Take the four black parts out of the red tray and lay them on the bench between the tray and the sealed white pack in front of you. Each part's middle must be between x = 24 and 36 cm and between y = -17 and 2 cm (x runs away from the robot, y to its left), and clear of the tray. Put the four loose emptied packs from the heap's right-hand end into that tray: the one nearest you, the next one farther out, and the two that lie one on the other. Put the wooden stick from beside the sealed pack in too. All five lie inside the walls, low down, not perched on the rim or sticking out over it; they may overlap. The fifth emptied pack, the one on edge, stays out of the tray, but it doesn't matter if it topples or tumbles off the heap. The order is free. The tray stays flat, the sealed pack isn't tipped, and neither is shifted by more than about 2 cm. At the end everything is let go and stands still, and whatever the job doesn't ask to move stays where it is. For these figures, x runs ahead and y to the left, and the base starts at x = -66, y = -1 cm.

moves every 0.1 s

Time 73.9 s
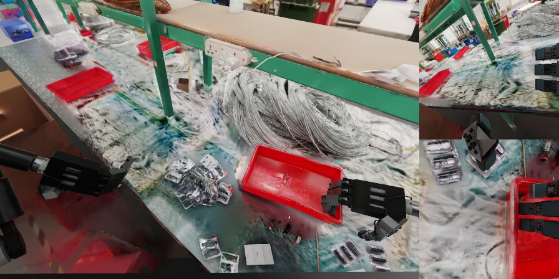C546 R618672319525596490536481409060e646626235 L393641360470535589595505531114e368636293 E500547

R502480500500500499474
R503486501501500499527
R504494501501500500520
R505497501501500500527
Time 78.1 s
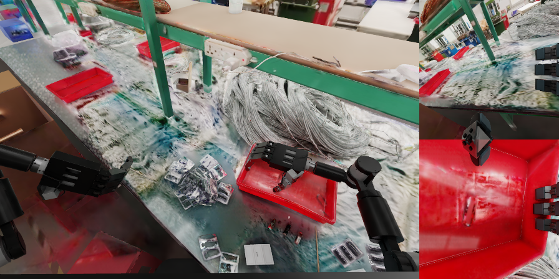C546 R560680370501600500541500409114e615640280 L393641359470535589595505531114e368636293 E500547

hold
hold
R507493497
R514487493
R523482485
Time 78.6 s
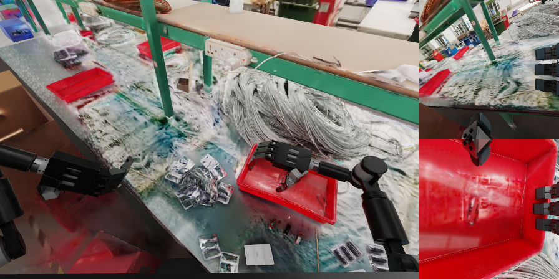C546 R563677368501600500541500409114e618640277 L393641359470535589595505531114e368636293 E500547

R529479478500500498500
R534480470499501494500
R537480463498501493500
R539485461498501493500
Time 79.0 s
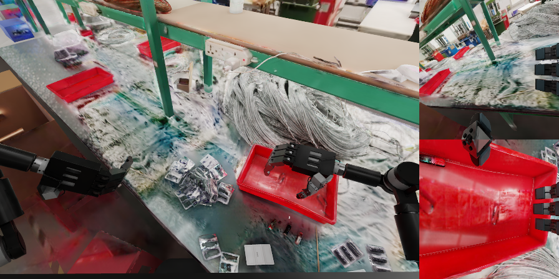C546 R578668354507600497540494408114e629639264 L393641360470535589595505531114e368636293 E500547

R541490460498502493500
R542494460499501493500
R544500460498501494500
R543501461498501495500
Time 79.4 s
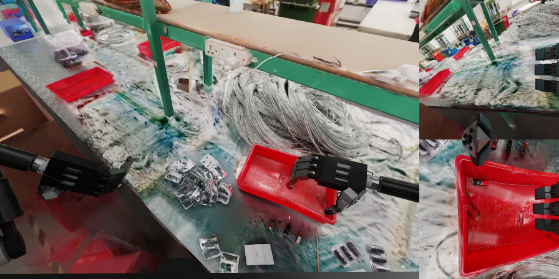C546 R596665337517598495537489408114e640633248 L393641360470535589595505531114e368636293 E500547

R543500461498501494500
R539500464498501495500
R535502467498501496500
R525501477498501497500
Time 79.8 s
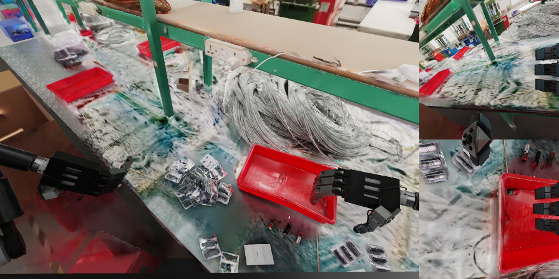C546 R612665323524597492535484408114e645627236 L393641360470535589595505530114e368636293 E500547

R516501483499501498500
R508500492
R502500498
hold
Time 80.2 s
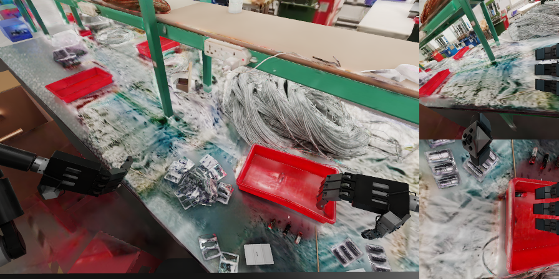C546 R615665320525596491534483407114e646625233 L393641360470535589595505531114e368636293 E500547

hold
R501508502
R502515504
R501519502
R500520500
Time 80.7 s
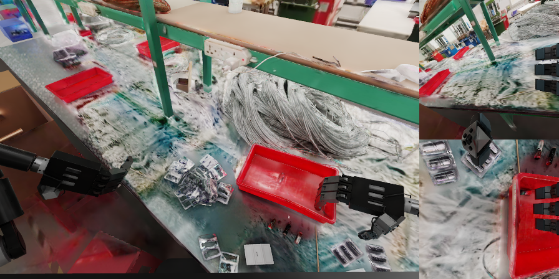C546 R616671321525596492534483407114e645626234 L393641360470535589595505531114e368636293 E500547

R500520500
R500521501
R499519500
R499516500
